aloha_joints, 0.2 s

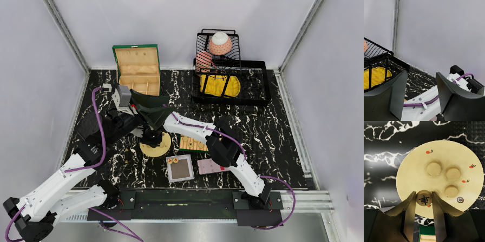R joints 59 132 114 -50 -14 -28, 240 141 59, -2 42 -91, 100 0 -2, 24. L joints -44 50 54 16 14 -18, 195 44 443, 49 -81 32, -87 -45 21, 44. Camera -163 -6 950, 51 1 -86, 0 -100 -1
[-0.770, 0.872, 0.942, 0.272, 0.248, -0.322, 0.53, 1.030, 2.298, 1.984, -0.878, -0.237, -0.491, 0.29]

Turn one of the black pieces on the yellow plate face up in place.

[-0.769, 0.872, 0.946, 0.269, 0.253, -0.325, 0.53, 1.039, 2.310, 1.981, -0.872, -0.225, -0.503, 0.17]
